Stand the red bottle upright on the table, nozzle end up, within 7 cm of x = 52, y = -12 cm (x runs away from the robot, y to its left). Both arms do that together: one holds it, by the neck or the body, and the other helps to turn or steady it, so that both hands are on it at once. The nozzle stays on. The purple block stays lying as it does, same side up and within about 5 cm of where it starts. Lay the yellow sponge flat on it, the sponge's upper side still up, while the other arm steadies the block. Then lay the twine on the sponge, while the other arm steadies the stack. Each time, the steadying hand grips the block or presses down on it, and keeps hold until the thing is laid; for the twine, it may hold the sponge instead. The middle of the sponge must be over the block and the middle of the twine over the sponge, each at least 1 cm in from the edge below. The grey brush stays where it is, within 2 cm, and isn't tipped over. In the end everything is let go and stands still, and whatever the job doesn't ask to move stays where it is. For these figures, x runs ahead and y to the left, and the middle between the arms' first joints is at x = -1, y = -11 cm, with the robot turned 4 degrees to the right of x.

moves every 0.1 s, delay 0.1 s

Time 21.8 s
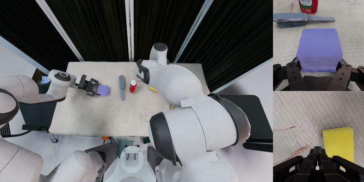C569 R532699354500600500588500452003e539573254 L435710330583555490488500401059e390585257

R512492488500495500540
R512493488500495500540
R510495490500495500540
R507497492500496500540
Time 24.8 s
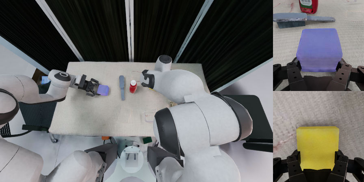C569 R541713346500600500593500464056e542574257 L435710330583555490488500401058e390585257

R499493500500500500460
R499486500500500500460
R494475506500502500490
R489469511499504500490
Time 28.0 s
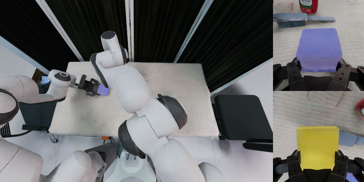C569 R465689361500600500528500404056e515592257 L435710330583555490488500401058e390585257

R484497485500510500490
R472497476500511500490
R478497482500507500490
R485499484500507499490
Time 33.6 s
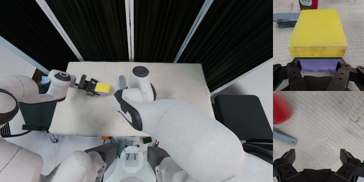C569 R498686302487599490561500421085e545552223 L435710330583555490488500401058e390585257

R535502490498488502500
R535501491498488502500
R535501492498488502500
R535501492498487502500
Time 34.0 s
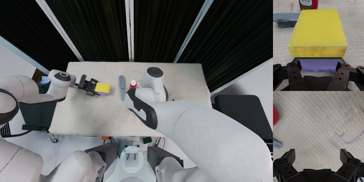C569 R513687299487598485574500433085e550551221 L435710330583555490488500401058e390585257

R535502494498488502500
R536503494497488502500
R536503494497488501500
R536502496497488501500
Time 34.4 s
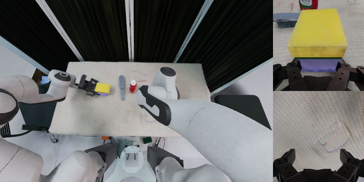C569 R528688297487597480585500447085e554550220 L435710330583555490488500401058e390585257

R521502498499493501500
R520503498498493501500
R526504498498489501500
R538505499497488501500
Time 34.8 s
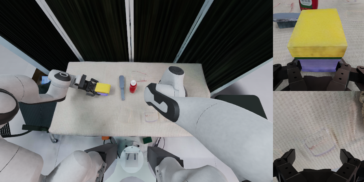C569 R538689296489596476591500460085e555551221 L435710330583555490488500401058e390585257

R526502501498494501500
R520502501498493500500
R524504501498489500500
R537506502497489500500
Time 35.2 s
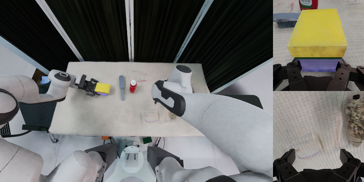C569 R549690296492596472596500472085e556551224 L435710330583555490488500401058e390585257

R526503502498494500500
R517502502498494500500
R515503502498492500500
R522504503498494500500
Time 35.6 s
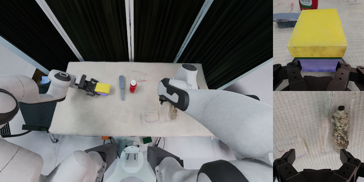C569 R560692297495595469599500483085e556553228 L435710330583555490488500401058e390585257

R520503504498495500500
R512501502499496500500
R508501501499497500500
R508501500499497500500
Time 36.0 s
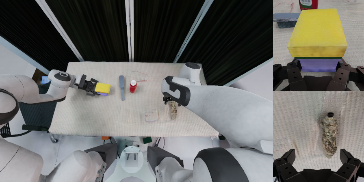C569 R566693299497594467600500490085e556554231 L435710330583555490488500401058e390585257

R508501501
R508501501499498500500
R508501501499497500500
R508501501
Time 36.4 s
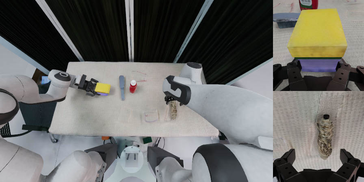C569 R569694300498594466600500494085e556555233 L435710330583555490488500401058e390585257

R505501501
R503501500
hold
hold
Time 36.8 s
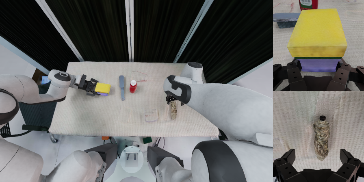C569 R571694300498594466600500495085e556555234 L435710330583555490488500401058e390585257

hold
R501506497
R502514494
R503523492
R503525492
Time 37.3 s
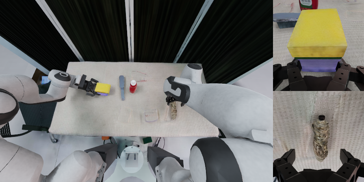C569 R572698298498594465600500495085e555556235 L435710330583555490488500401058e390585257

R501521494500501501500
R500513496
R500510497
R499510497
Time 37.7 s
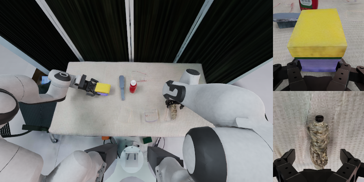C569 R573705296498594465600500494085e554559240 L435710330583555490488500401058e390585257

R499511496
R499509497
R500507498
R500505499
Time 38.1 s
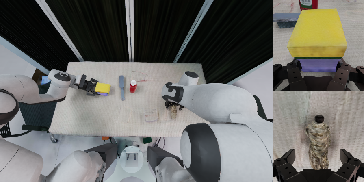C569 R573709295498594465600500494085e553560242 L435710330583555490488500401058e390585257

R500506498
R499507498
R499505498500500500460
R499502499500500500460
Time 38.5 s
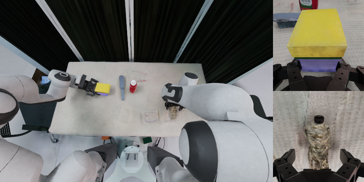C569 R573711294498594465600500494083e553561243 L435710330583555490488500401058e390585257

R499499500501500500460
R499499501501500500460
R499500500500500500460
R499500499500500500460
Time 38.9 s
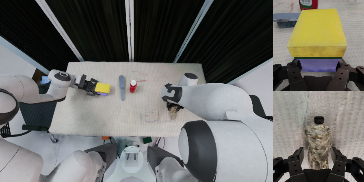C569 R573711294498594465600500494048e553561243 L435710330583555490488500401058e390585257

R500500499500500500460
R500500499500500500466
R500500500500500500469
R500500500500500500469
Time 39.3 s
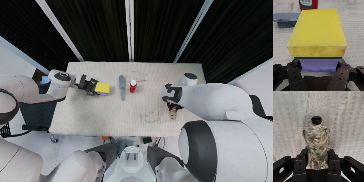C569 R573711294498594465600500494031e553561243 L435710330583555490488500401058e390585257

R500500500500500500469
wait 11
R500493500
R500486500
R492474498
R486469496
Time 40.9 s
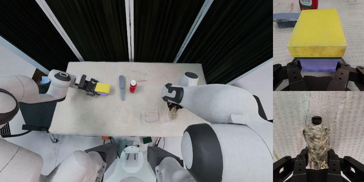C569 R572708294498594466600500494031e554559240 L435710330583555490488500401058e390585257

R474475495
R469483494
R470490494
R469491496
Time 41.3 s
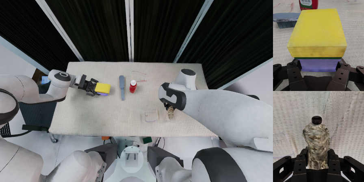C569 R562698292498594466600500494031e555554231 L435710330583555490488500401058e390585257

R468490497500501500490
R465491498
R478495498
R479495500
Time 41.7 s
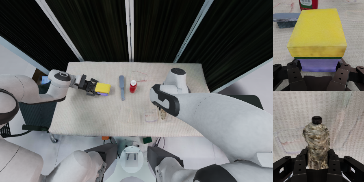C569 R549695291498594466600500494031e554552227 L435710330583555490488500401058e390585257

R475493501
R461490502
R474494501
R480496502499501500490
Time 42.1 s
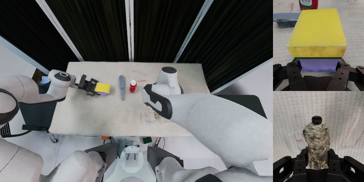C569 R537692291498594466600500494031e552552226 L435710330583555490488500401058e390585257

R477495503
R462492504
R473495502
R479497504
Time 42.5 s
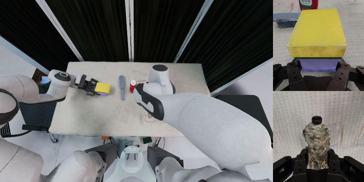C569 R526690292498594466600500493031e550552226 L435710330583555490488500401058e390585257

R476496506499502501490
R462493507
R474496503
R480497505
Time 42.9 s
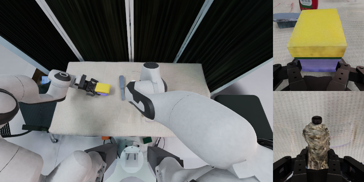C569 R515688294497594466600500492031e547553227 L435710330583555490488500401058e390585257

R476496507
R462494509
R474497505
R480498506
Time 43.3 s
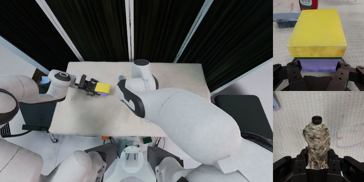C569 R504686296497594466600500492031e543555229 L435710330583555490488500401058e390585257

R477496509
R462494511
R474497506
R480498507
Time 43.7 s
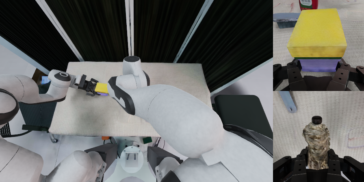C569 R493684299497594466600500492031e539557232 L435710330583555490488500401058e390585257

R477497510
R463495514499501500490
R474499507
R480499509
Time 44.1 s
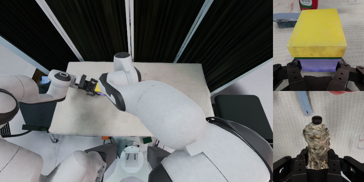C569 R483683303497594466600500491031e535560235 L435710330583555490488500401058e390585257

R477496512
R464495516
R476499508
R480500509
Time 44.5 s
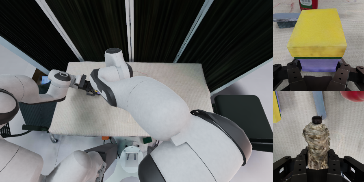C569 R472682307497594466600500491031e530565239 L435710330583555490488500401058e390585257

R477497513
R465496518500501500490
R477500510
R481500511
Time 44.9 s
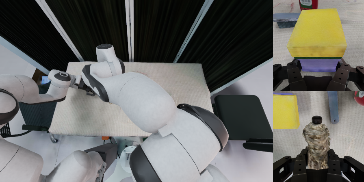C569 R462681312496594466599500490031e525570244 L435710330583555490488500401058e390585257

R478498515
R467497521
R479501512
R482502514
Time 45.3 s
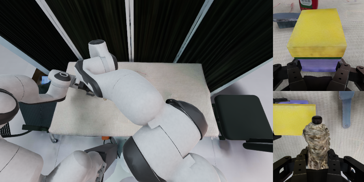C569 R453681318496594466599500489031e521577249 L435710330583555490488500401058e390585257

R479500517
R472501522
R479510516
R487513511
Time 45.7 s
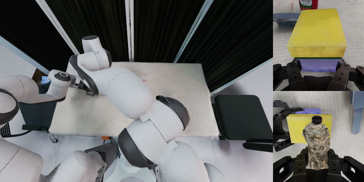C569 R444682325496594466599500489031e516587254 L435710330583555490488500401058e390585257

R491512507499500500490
R493506504
R496506501
R498507499
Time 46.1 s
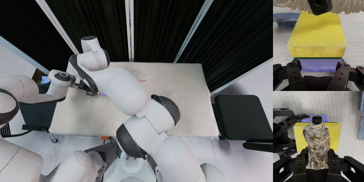C569 R441686328496594466599500489031e514595257 L435710330583555490488500401058e390585257

R499510499
R498510499
R499508499
R499505499
